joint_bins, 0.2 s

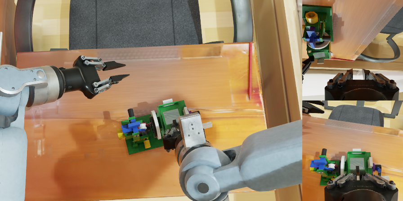R joints 5 52 -90 119 103 11 68, 355 -73 117, 52 10 -85, 19 -98 0, 8. L joints 53 -78 -28 -96 -157 -16 -74, 471 42 192, 33 -76 -57, 94 33 10, 24. Camera 102 -2 1099, 31 -2 -95, -5 -100 0

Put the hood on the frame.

122 129 122 126 109 140 131 0 128 128 128 128 128 128 128 59
